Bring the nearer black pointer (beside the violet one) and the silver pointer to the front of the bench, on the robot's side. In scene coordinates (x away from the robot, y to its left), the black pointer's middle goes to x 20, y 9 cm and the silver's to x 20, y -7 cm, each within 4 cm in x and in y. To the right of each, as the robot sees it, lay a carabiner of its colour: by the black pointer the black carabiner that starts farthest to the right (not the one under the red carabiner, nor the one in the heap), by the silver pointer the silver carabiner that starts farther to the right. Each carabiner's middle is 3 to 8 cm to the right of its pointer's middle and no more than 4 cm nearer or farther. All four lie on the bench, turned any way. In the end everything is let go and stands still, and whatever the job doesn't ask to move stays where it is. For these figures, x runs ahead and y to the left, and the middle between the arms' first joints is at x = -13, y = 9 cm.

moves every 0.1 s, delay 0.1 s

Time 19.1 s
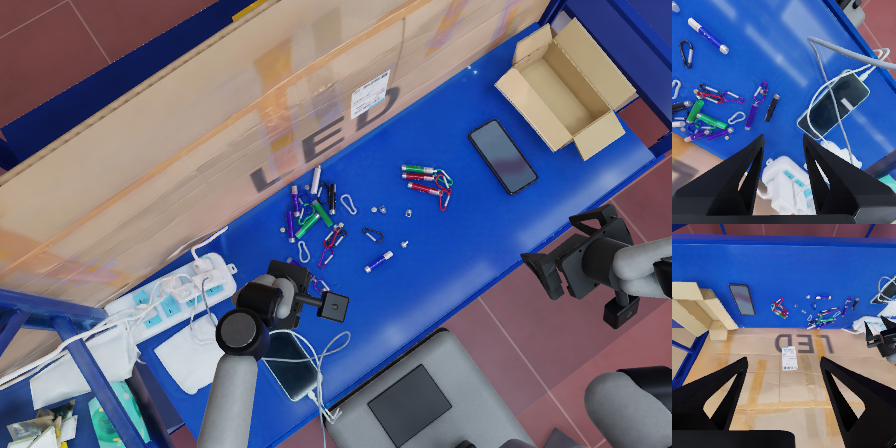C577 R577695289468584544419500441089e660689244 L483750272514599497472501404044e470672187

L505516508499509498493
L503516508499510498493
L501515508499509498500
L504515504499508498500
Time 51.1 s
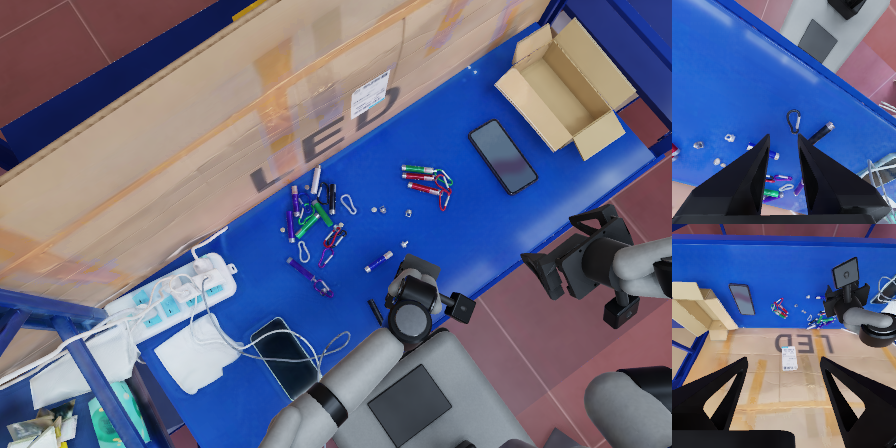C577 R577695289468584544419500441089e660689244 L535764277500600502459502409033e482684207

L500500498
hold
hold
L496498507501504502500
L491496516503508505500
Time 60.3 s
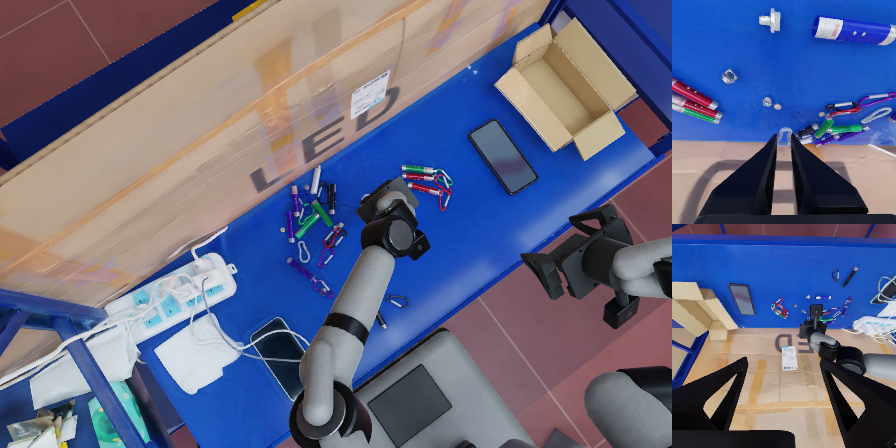C577 R577695289468584544419500441089e660689244 L520761319475592529424500435016e500680227

L530499483
L530499483500497500500
L531500483500497500500
L532501483500497499500
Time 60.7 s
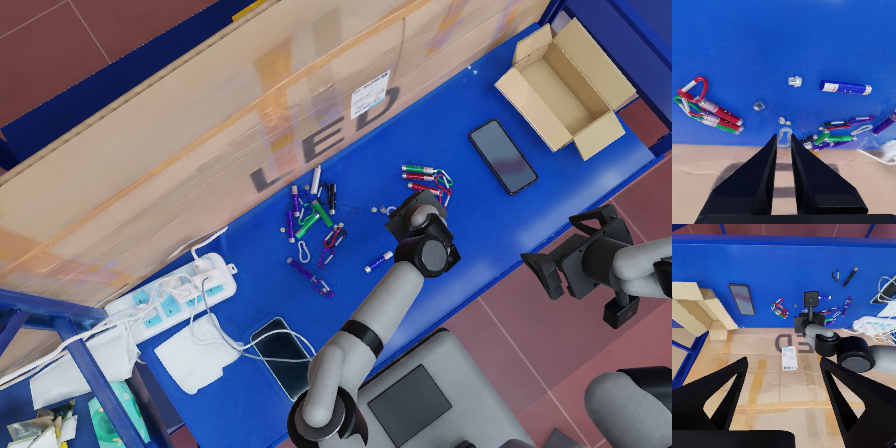C577 R577695289468584544419500441089e660689244 L532761312473592528427499432016e499682226

L533501484500497499500
L536501484500498499500
L537502485500498499500
L536503485500498499500
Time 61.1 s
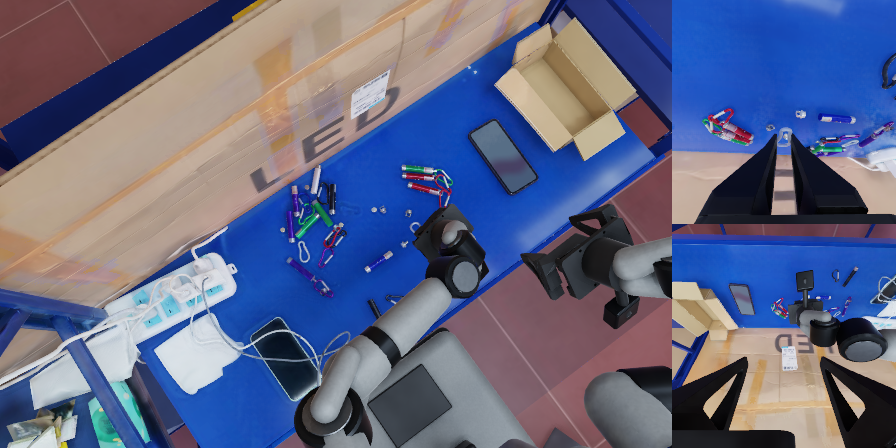C577 R577695289468584544419500441089e660689244 L544762305472592526431499428016e501685226

L535504485500498499500
L535507486501497499500
L534511486501497499500e521504508
L526509490e517499508
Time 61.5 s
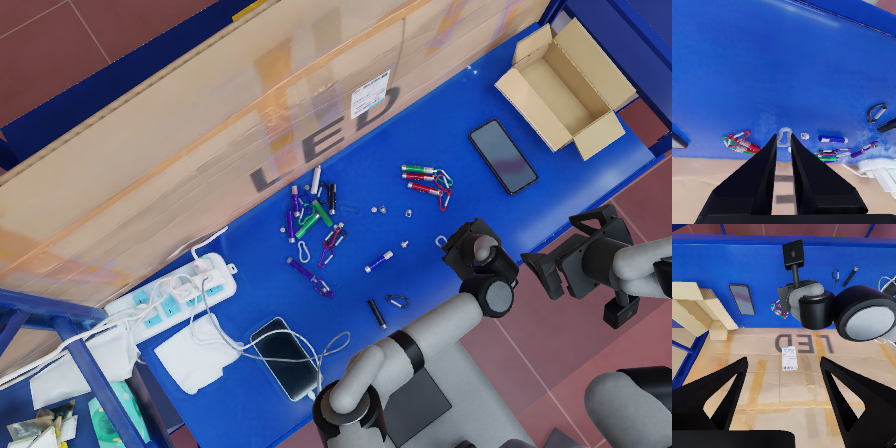C577 R577695289468584544419500441089e660689244 L557765298471592524434499425016e507689228

L517509496500498500500
L514512500502497499500
L511514497
L507511498
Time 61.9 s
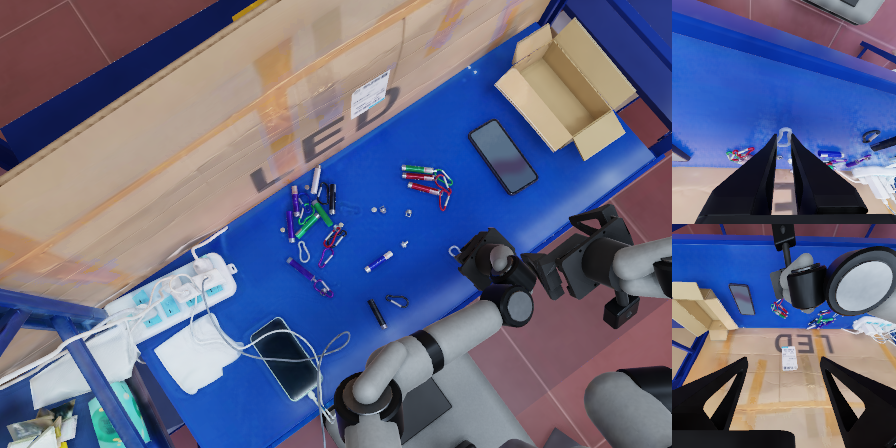C577 R577695289468584544419500441089e660689244 L563771295470593522437498422016e512691230

L503504504
L502502504e505495504
L503501503501501499514e504494504
L502499504501501500514
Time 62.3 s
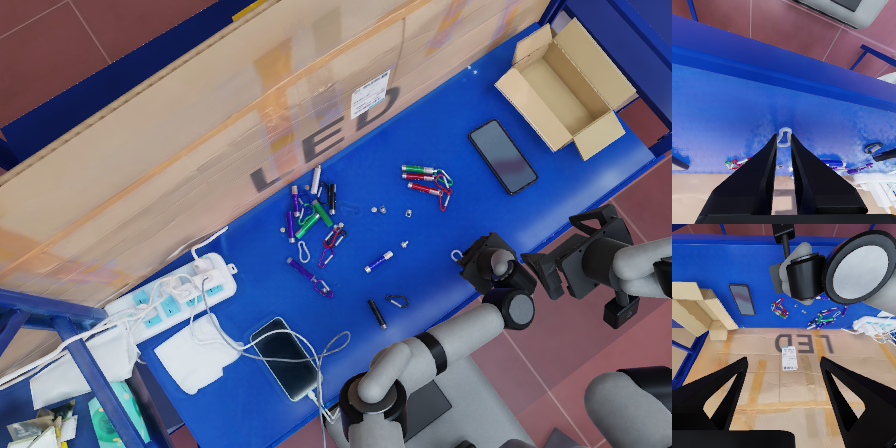C577 R577695289468584544419500441089e660689244 L564773294470593522437498422018e514692230

L501498504501500500509
L501498503
L501499503
L501499503
L501499502
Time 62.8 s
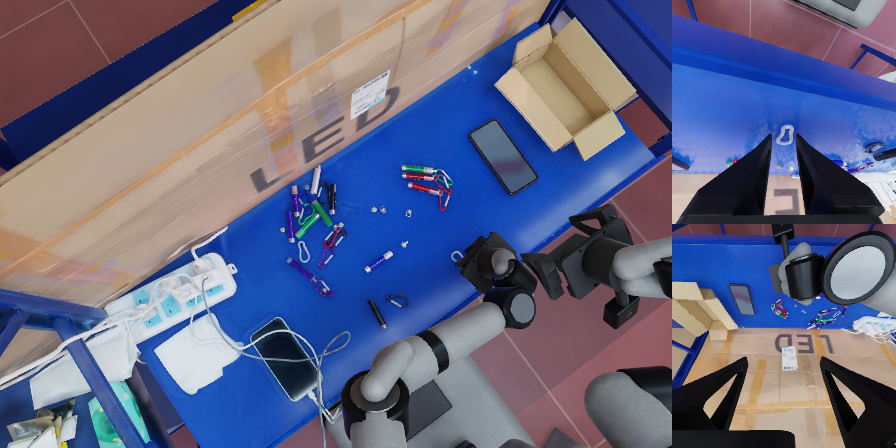C577 R577695289468584544419500441089e660689244 L564773295470593522437498422029e514691231

L501492502
L501485501
L497477502
L491472503
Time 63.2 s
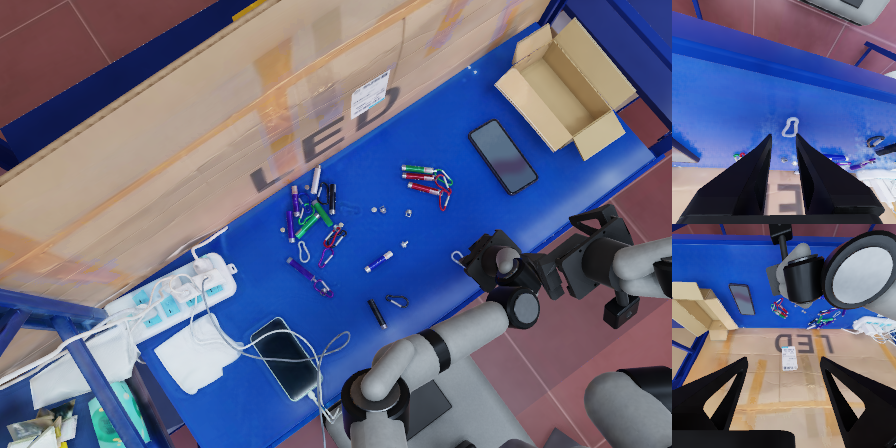C577 R577695289468584544419500441089e660689244 L566769296471592525435500424029e514689231

L489483502
L494496499e497491501
L497502497e500495501
L497501499
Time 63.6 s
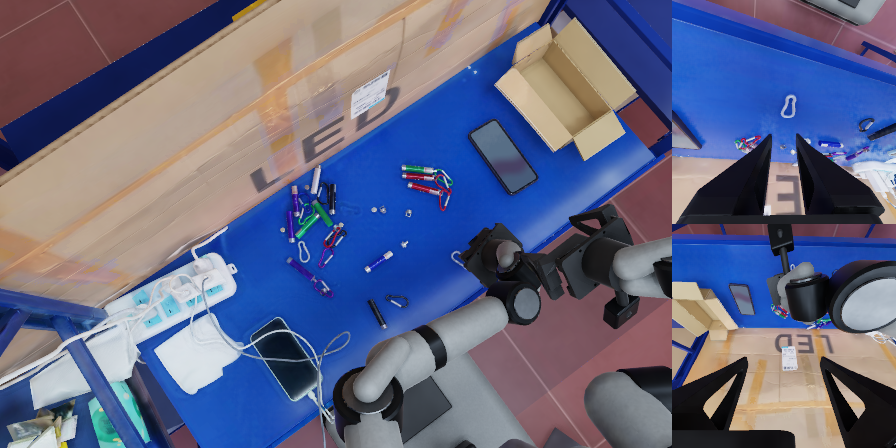C577 R577695289468584544419500441089e660689244 L564763296471593524437500423029e512685231

L498501500
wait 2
L496500500499496498500
L492500501497491496500
L485499504495486493500
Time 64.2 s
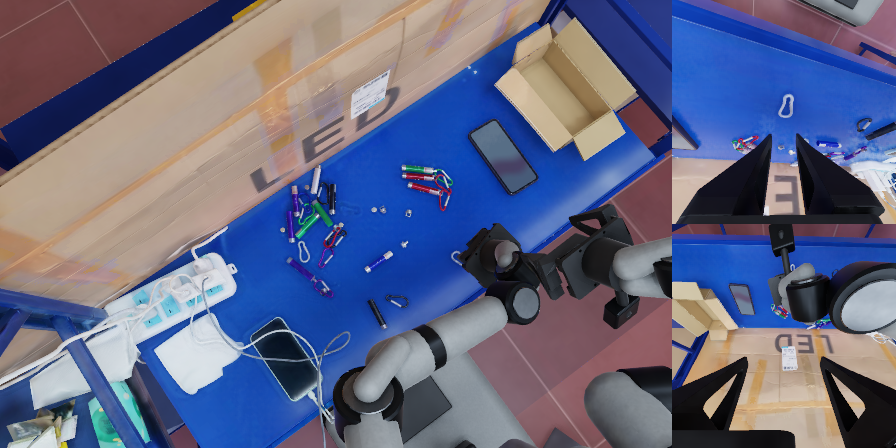C577 R577695289468584544419500441089e660689244 L563763296471593522439500421029e511684231

L479499505494483492500
L475500504493482492500e491496498
L475501503493483492500e491495498
L476498508496483491500
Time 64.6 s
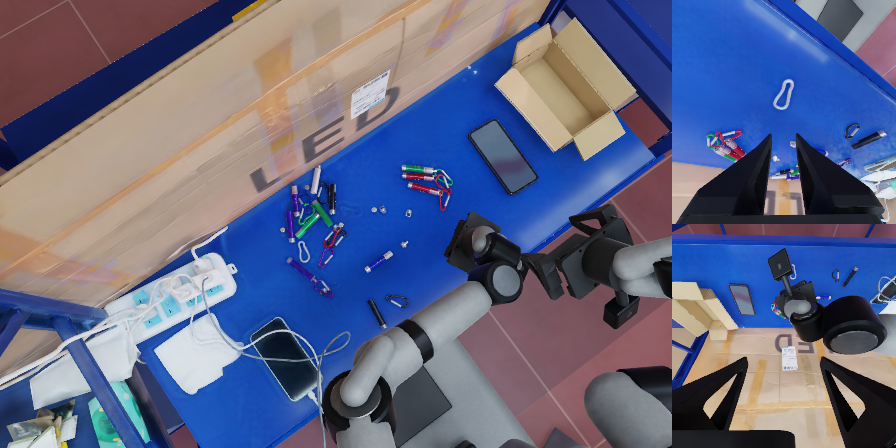C577 R577695289468584544419500441089e660689244 L556763298479598508458498409029e508685230

L477497510497483491500
L477501507497483491500
L478503505497483490500
L478501507497483490500e491501495
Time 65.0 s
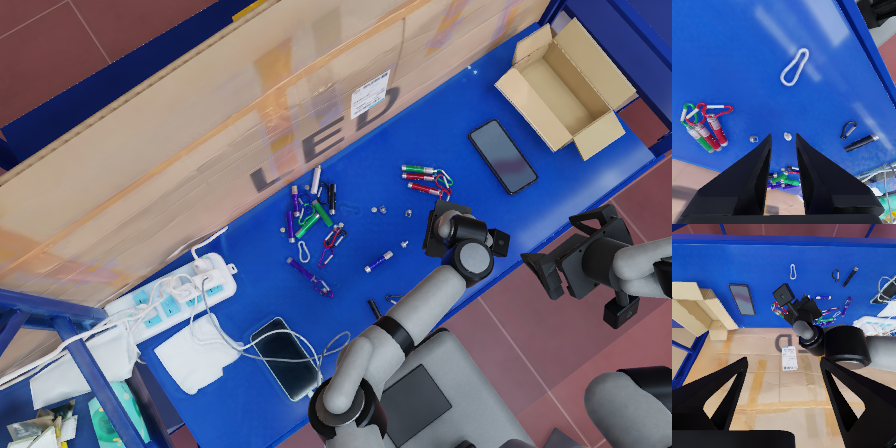C577 R577695289468584544419500441089e660689244 L547762302491600501480499402029e505685229

L477501508498482490500e492501496
L477500509499482490500
L478500511500483490500
L479504508500483490500
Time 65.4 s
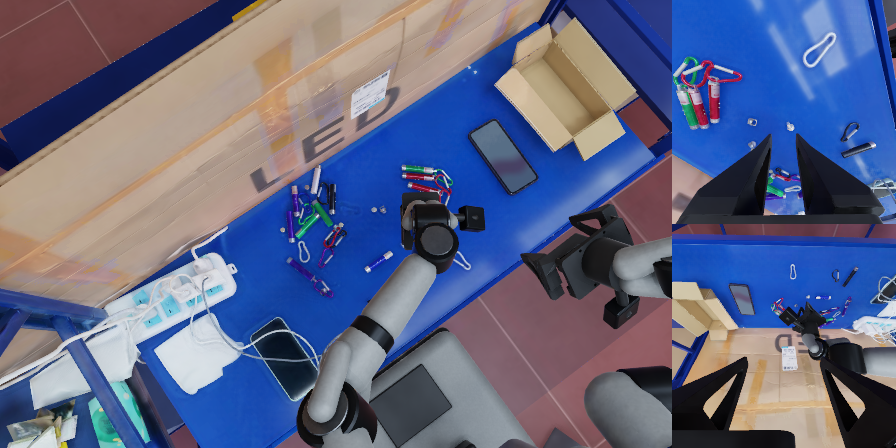C577 R577695289468584544419500441089e660689244 L539761306506600499504499400029e501687227

L479503507500483489500
L479502508501483489500
L478502509502483490500
L479504509502483490500
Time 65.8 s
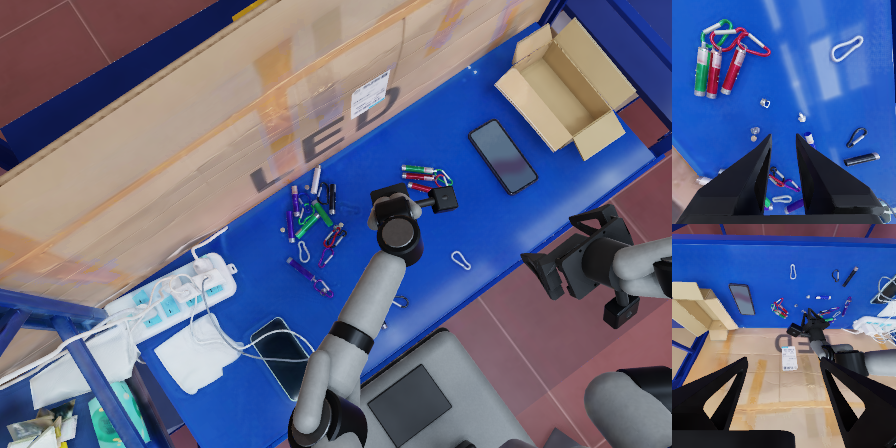C577 R577695289468584544419500441089e660689244 L531761310520598504527498404029e498691224

L480503510502482490500
L480503510503482491500
L480504509504483491500
L480504509505483491500
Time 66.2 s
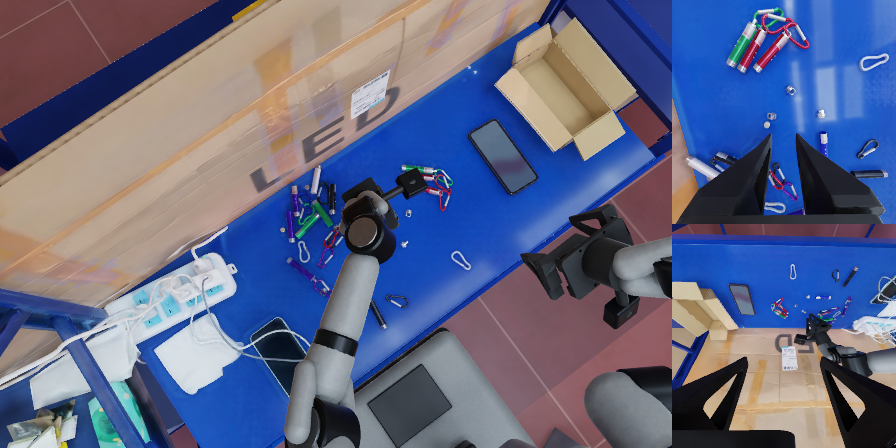C577 R577695289468584544419500441089e660689244 L523762315531594515550497413029e497696221

L481503510505483491500
L482502511506483491500
L482502512506483491500
L482503512506484492500
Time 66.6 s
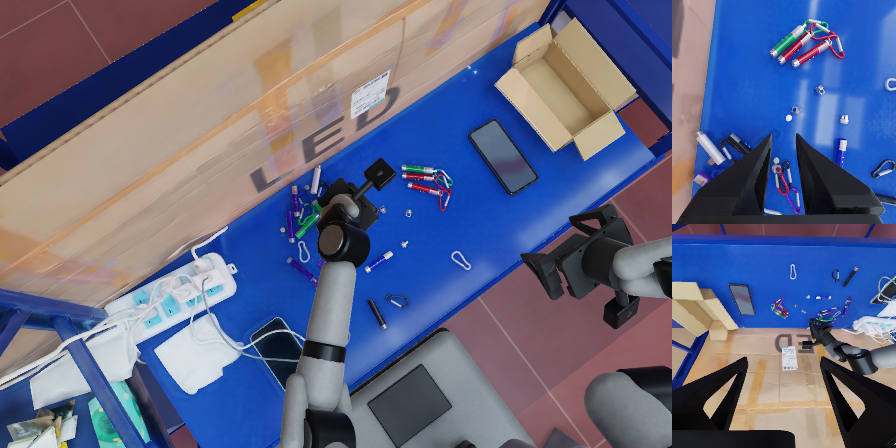C577 R577695289468584544419500441089e660689244 L515762319536588531569497428029e496702218

L483503512507484492500
L484504512508483493500
L486502514508483493500
L487502515509483493500
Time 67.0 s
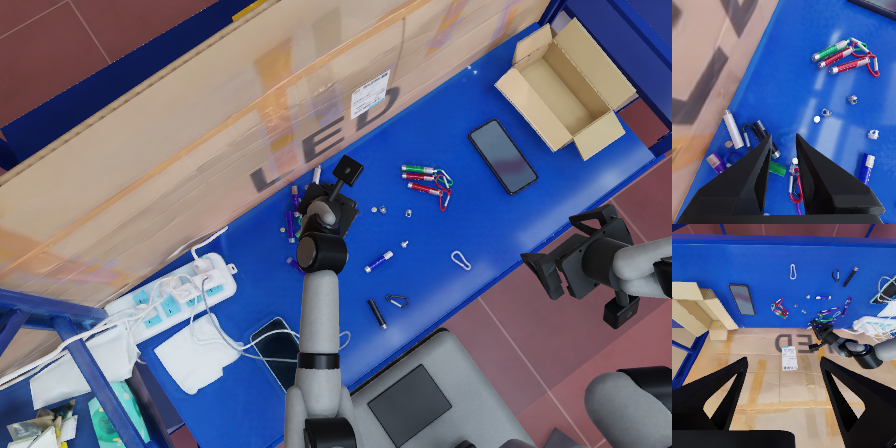C577 R577695289468584544419500441089e660689244 L505764324534581548584496446029e498709215

L486501515510483493500
L488503516510484494500
L490502516510486495500
L496500512507491497500
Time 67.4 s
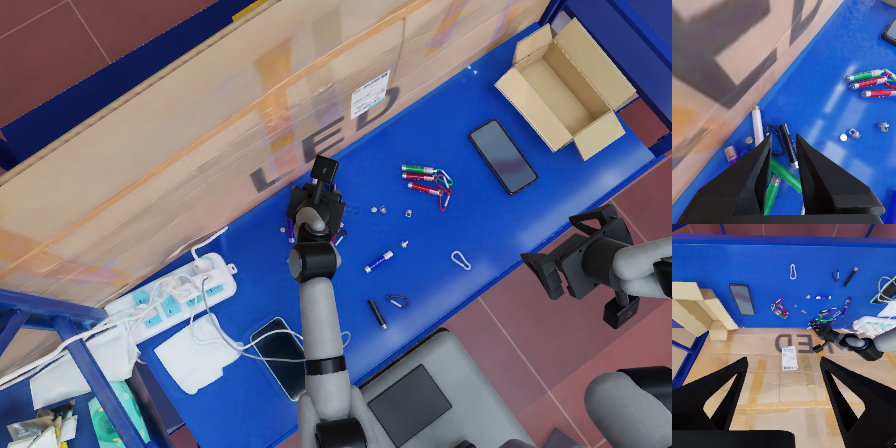C577 R577695289468584544419500441089e660689244 L498766330526571565594495467029e504715214

L496501509505492498500
L494501510506492498500
L494501510506492498500
L496502507504494498500
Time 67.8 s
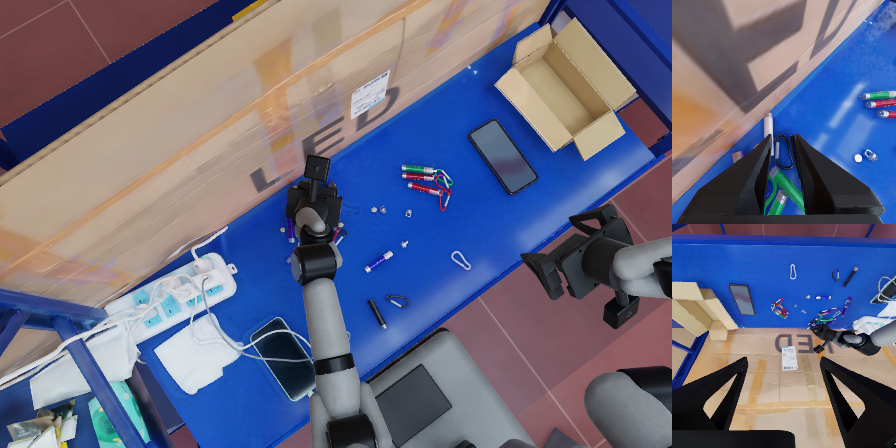C577 R577695289468584544419500441089e660689244 L496766333519566573598495479029e508718215

L497500507504495499500
L496499507504495499500
L497500506504495499500
L497501506504495499500
